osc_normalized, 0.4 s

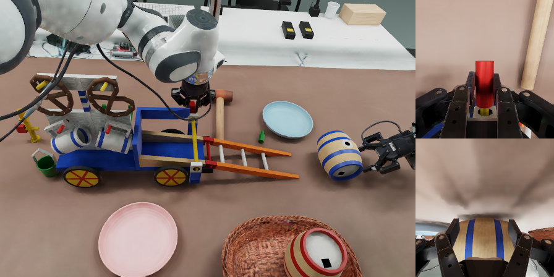R 409 -469 33, 2 74 -67, -100 3 0, 74. L 556 110 133, 25 0 -97, 0 -100 0, 22. Camera -107 182 745, 65 -14 -75, -9 -99 10

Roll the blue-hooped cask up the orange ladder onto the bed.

[0.000, 0.000, 0.000, 0.000, 0.000, 0.000, -0.73, 0.281, -0.007, 0.004, -0.067, -0.015, -0.002, 1.00]
